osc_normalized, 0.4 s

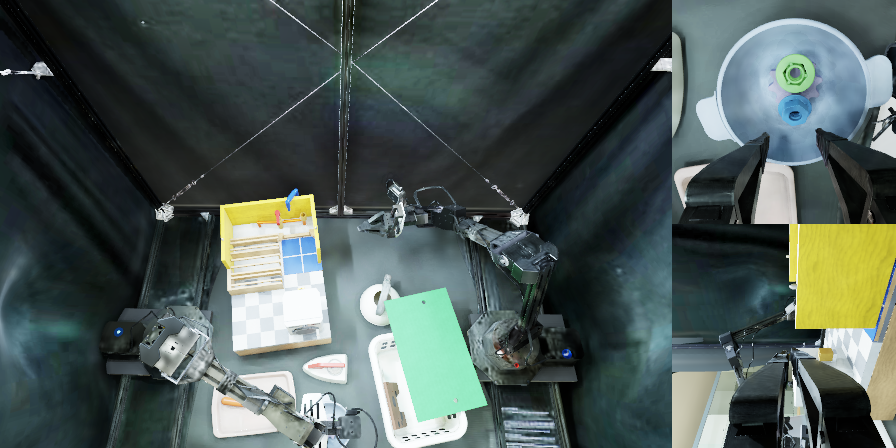R 279 -55 219, -17 99 1, 2 2 -100, 0. L -213 54 69, 3 -14 -99, -100 -9 -2, 36. Camera -218 11 1244, 44 0 -90, 2 -100 0

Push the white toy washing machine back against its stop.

[0.000, 0.000, 0.000, 0.000, 0.000, 0.000, 1.00, -0.001, 0.003, 0.140, -0.001, -0.002, 0.008, -0.22]
